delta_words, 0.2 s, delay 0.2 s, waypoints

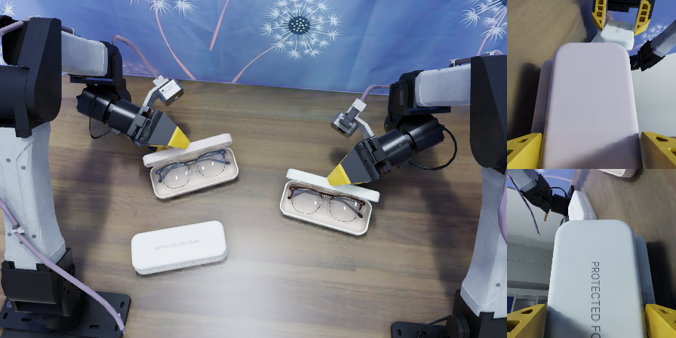R 139 640 355, -88 29 -37, 12 89 44, 64. L -126 638 423, 90 27 -34, 12 -90 -41, 63. Camera 709, 0 86 51, 100 0 0

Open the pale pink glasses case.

R left 1 up 1 tipaway 0 open 13 L right 0 tipnear 1 open 13
